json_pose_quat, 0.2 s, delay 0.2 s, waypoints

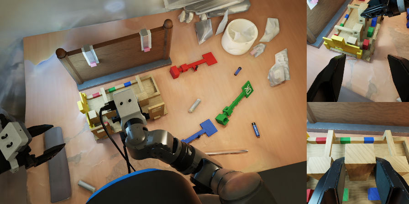R 323 -31 83, 84 -4 -53, -4 -100 1, 30. L 280 153 157, 22 -82 -53, -96 -27 1, 52. Camera 90 -14 687, 32 -14 -94, -40 -92 0
{"right": {"position": [0.323, -0.031, 0.083], "rotation": [0.015, 0.876, -0.016, 0.482], "gripper": 0.030}, "left": {"position": [0.280, 0.153, 0.157], "rotation": [0.298, 0.698, -0.527, 0.382], "gripper": 0.052}}

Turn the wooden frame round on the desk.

{"right": {"position": [0.292, -0.026, 0.099], "rotation": [-0.064, 0.862, 0.118, 0.489], "gripper": 0.000}, "left": {"position": [0.280, 0.152, 0.158], "rotation": [0.297, 0.698, -0.526, 0.384]}}
